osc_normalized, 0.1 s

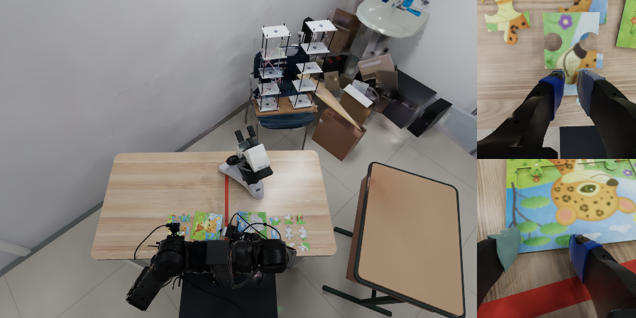R 179 41 15, 25 84 -49, 96 -28 1, 40. L 149 231 43, 35 -1 -94, -4 -100 0, 11. Camera -155 -47 1329, 51 -1 -86, 0 -100 1

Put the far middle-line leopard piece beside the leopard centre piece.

[0.000, 0.000, 0.000, -0.006, 0.000, 0.000, 0.21, -0.061, 0.080, -0.018, 0.009, 0.012, 0.017, 0.90]
